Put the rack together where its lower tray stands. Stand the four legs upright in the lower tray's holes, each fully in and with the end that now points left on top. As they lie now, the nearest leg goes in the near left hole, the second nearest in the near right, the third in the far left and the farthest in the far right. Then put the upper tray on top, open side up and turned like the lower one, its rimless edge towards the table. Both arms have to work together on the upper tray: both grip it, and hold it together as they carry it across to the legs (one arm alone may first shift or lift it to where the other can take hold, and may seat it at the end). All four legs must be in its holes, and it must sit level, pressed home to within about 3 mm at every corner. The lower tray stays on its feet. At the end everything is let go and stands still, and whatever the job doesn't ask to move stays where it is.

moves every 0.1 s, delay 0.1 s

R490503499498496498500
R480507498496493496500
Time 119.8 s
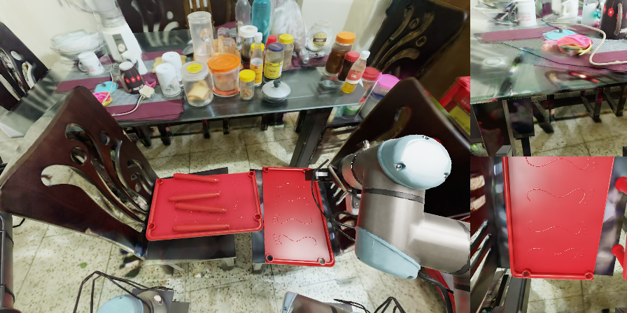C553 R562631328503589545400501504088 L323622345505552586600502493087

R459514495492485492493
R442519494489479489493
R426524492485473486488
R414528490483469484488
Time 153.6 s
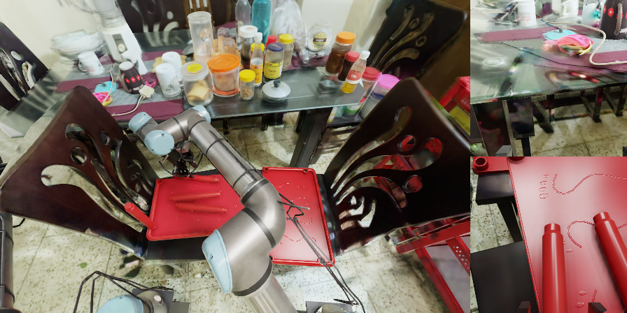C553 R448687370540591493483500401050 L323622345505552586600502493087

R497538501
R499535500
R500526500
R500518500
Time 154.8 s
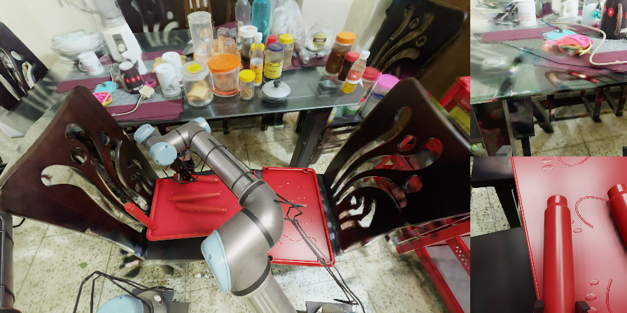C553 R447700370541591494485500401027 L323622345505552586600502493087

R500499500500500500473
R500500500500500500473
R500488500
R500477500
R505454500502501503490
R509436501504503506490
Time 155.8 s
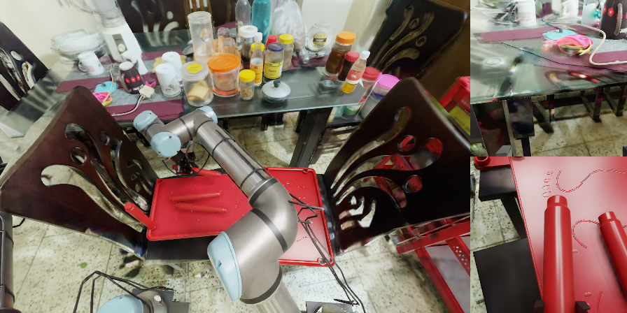C553 R451683371532595498481504402027 L323622345505552586600502493087

R554467503522516535490
R556472502523517536490
R556474502523517536490
R557474502523517537490
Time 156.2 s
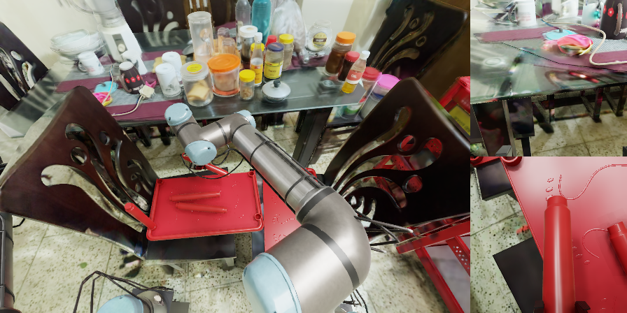C553 R464675372505599512465513407027 L323622345505552586600502493087

R557474503523517537490
R557473503523517537490
R557473503523517536490
R557473503523517536490
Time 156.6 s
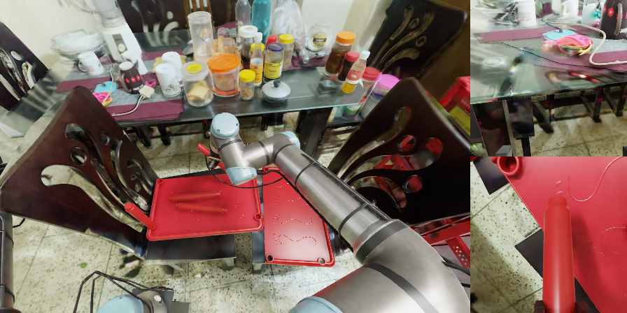C553 R477670373478592532447517417027 L323622345505552586600502493087

R557473503523517536490
R558473502523517536490
R558472502523517536490
R558472502524517536490
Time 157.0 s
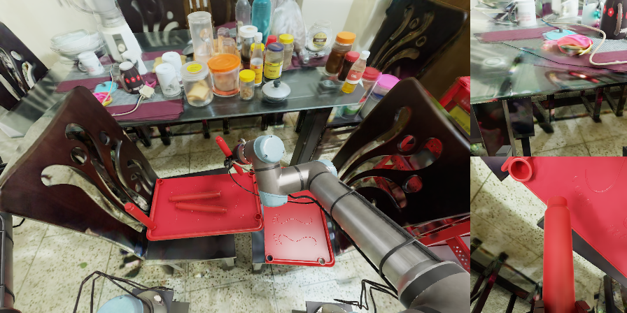C553 R491664375459575553431513429027 L323622345505552586600502493087

R556483501521515533490
R555494500519513530490
R545510498514509521490
R536523497509506514490
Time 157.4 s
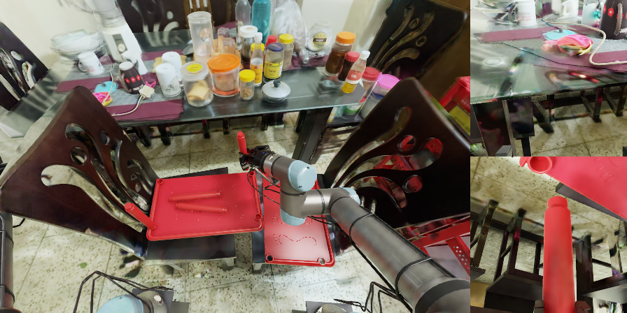C553 R504659376450550570420504440027 L323622345505552586600502493087

R524521497505503507490
R514516498503502504490
R508509498
R504505499
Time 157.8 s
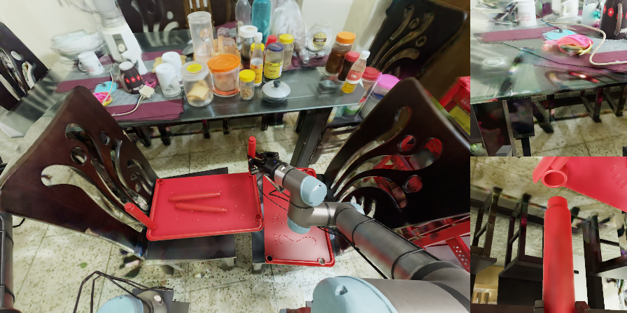C553 R511664375449542575417500444027 L323622345505552586600502493087

R502502499
hold
hold
hold
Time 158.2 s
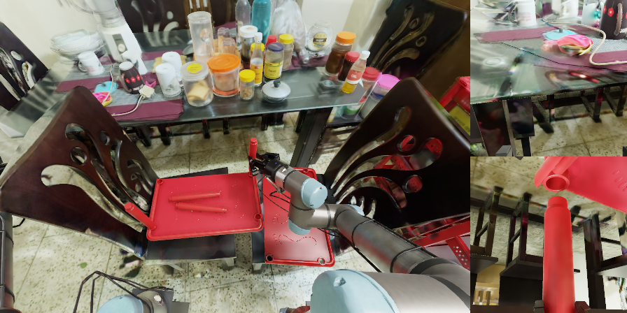C553 R512665375449541576417500444027 L323622345505552586600502493087

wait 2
R500505501
R500510501499499499490
R500514501
R500516501
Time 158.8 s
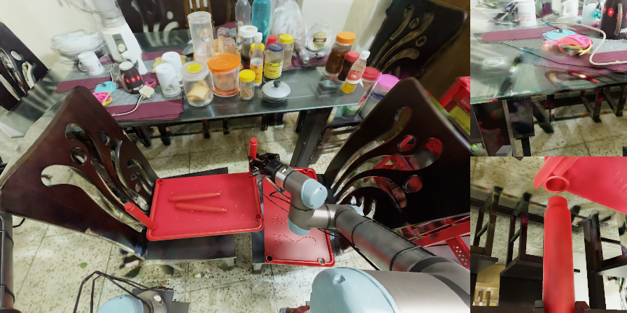C553 R512666375449541575417500444027 L323622345505552586600502493087

R500515501
R500513501
R500512500
R500511500
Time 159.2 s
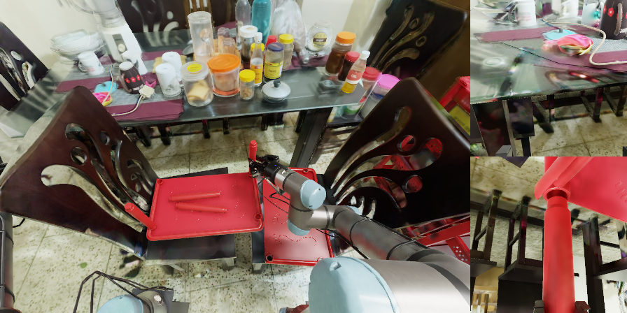C553 R512669375448542575418500443027 L323622345505552586600502493087

R500508500
R500506500
R500503500
hold
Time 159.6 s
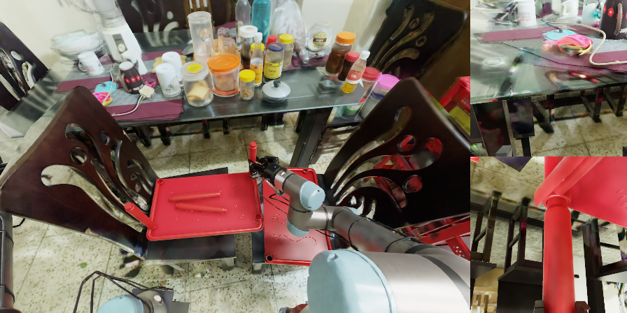C553 R512671375448542575418500443027 L323622345505552586600502493087

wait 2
R501502500
R502504499
R502506499
R502508499
R501506500
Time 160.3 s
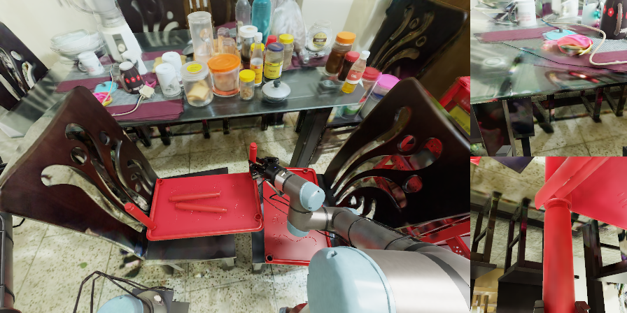C553 R512673375448542575418500443027 L323622345505552586600502493087

R501505500
R500502500500500500524
R500501500500500500524
R501500500500500500524
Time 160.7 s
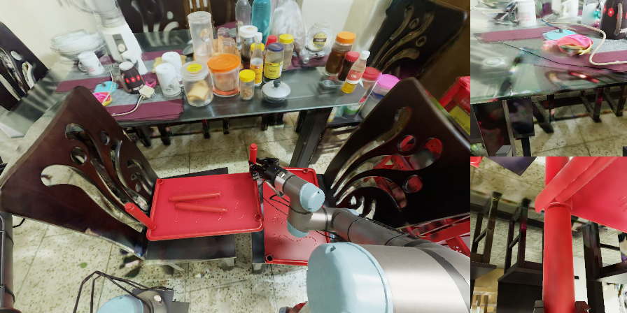C553 R513674375448542575418500443027 L323622345505552586600502493087

R501500499500500500524
R508497490500500500519
R514494480
R520488463499499496500
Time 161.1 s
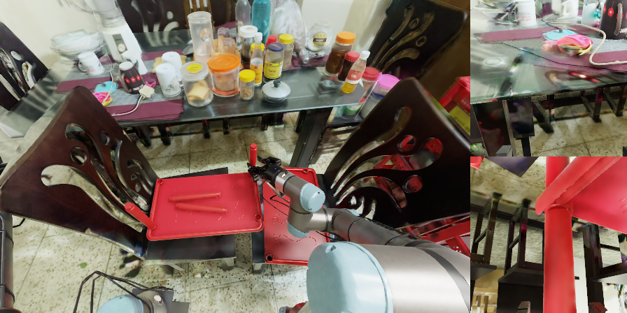C553 R513674374448542575418500443051 L323622345505552586600502493087

R524483449497497493500
R509483452493492484500
R492484459489488476500
R476486468486485470500
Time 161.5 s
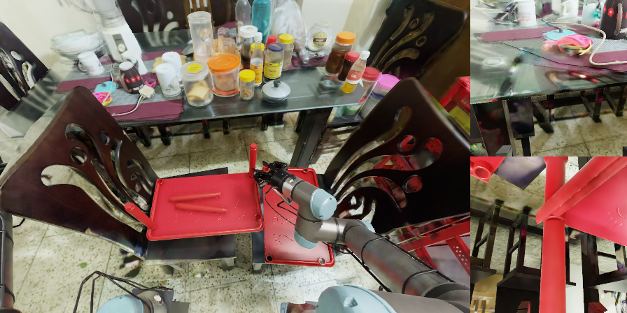C553 R518671365449547572419504441051 L323622345505552586600502493087

R465487475484482465500
R458486479483481463500
R455486480483480462500
R452487481483480461500
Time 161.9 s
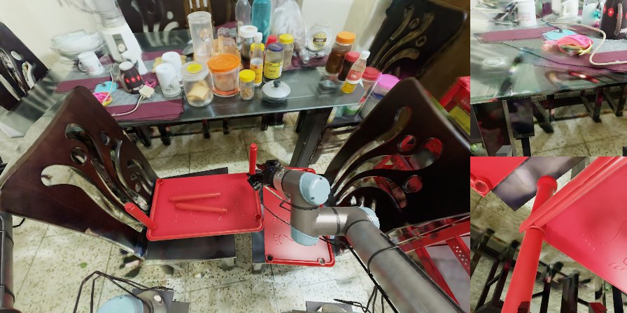C553 R510668359456568558431515430051 L323622345505552586600502493087

R450488482483480461500
R447490483482480461500
R444492484482480461500
R439494484482480461500
